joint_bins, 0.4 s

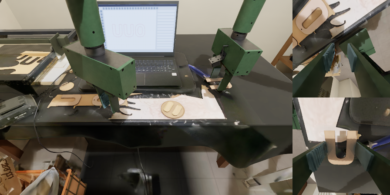R joints 36 65 -22 -85 122 88 -38, 521 -266 73, 1 0 -100, 100 3 1, 58. L joints -28 86 -16 -99 -121 101 -68, 395 85 102, 1 0 -100, -57 -82 -1, 27. Torso joints 411. Base. Head -3 44. Camera 141 -5 377, 71 -2 -70, -3 -100 -1

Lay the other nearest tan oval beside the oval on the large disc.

124 177 137 146 139 118 175 139 134 78 104 85 110 147 122 76 128 128 128 128 128 128
